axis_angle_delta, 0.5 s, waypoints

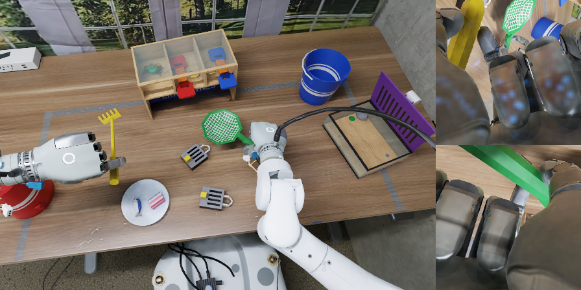R 525 -141 55, 22 5 -97, -81 56 -16, 15, tips -53 -149 231, -51 -173 232, -23 -143 136, -2 -144 133, 17 -150 125. L 449 205 190, 51 -19 -84, 28 -89 37, 14, tips -74 152 216, -76 176 219, -45 148 126, -24 151 123, -4 157 116. Camera 158 3 772, 46 -6 -89, -15 -99 -1

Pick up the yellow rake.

right position: -0.3 -3.4 -3.0; rotation: -0.19 -0.42 -0.89 2.6; gripper: 0.0; thumb: 0.0 0.0 0.0; index: 0.0 0.0 0.0
left position: 0.1 -2.8 3.9; rotation: -0.84 0.51 0.19 18.0; gripper: 0.0; index: 0.0 0.0 0.0
